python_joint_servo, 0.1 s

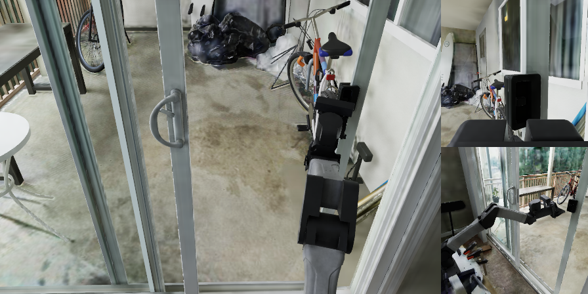R joints -21 151 126 39 11 -2, 680 -297 229, 82 -52 24, -53 -85 -1, 0. Camera -156 141 723, 82 -9 -57, -11 -99 0
arm.servo_j([-0.366, 2.627, 2.206, 0.674, 0.194, -0.036])
arm.gripper.move(0.000)

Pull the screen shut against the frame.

arm.servo_j([-0.233, 2.493, 1.972, 0.776, 0.314, -0.086])
